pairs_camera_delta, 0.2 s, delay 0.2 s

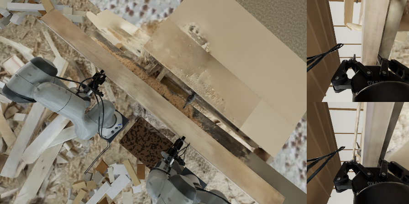R 224 262 1017, 57 -81 15, -1 17 99, 76. L -393 -239 1089, 62 -77 14, -1 17 99, 76. Camera 1094, 0 -14 -99

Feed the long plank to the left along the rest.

R: position x=-8 y=-15 z=-10 rotation rx=+1.4 ry=+0.6 rz=-0.4 grip=-1 | L: position x=-14 y=-9 z=-11 rotation rx=+1.4 ry=+0.3 rz=-2.3 grip=-1
